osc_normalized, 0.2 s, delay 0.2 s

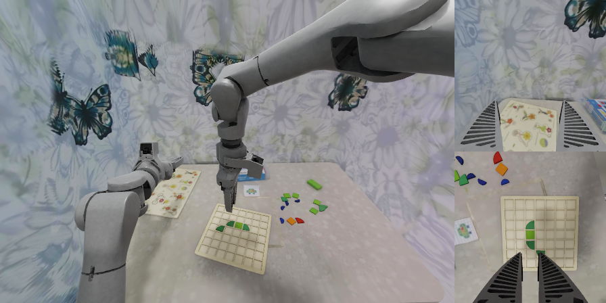R 331 13 104, 0 0 -100, -96 29 0, 31. L 481 266 192, 93 9 -34, 10 -100 0, 119. Base. Camera -121 24 581, 86 0 -51, 0 -100 -1

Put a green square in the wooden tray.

done
